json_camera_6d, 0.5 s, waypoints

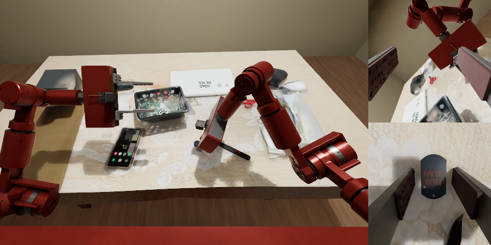R 63 75 636, -26 54 80, 35 -72 60, 41. L -98 -69 482, 100 0 -1, 0 99 13, 66. Base. Head 0 50. Camera 550, 0 -65 -76
{"right": {"position": [0.063, 0.075, 0.636], "rotation": [-0.901, -0.434, 0.003, 0.349, -0.720, 0.600], "gripper": 0.041}, "left": {"position": [-0.098, -0.069, 0.482], "rotation": [-0.008, 0.130, -0.991, 0.003, 0.991, 0.130], "gripper": 0.066}, "base": [0.000, 0.000, 0.000], "head": [0.000, 0.872]}

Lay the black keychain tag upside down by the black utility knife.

{"right": {"position": [0.072, 0.060, 0.608], "rotation": [-0.904, -0.428, 0.005, 0.344, -0.719, 0.604], "gripper": 0.042}, "left": {"position": [-0.098, -0.069, 0.482], "rotation": [-0.009, 0.131, -0.991, 0.001, 0.991, 0.131], "gripper": 0.066}, "base": [0.000, 0.000, 0.001], "head": [0.000, 0.871]}
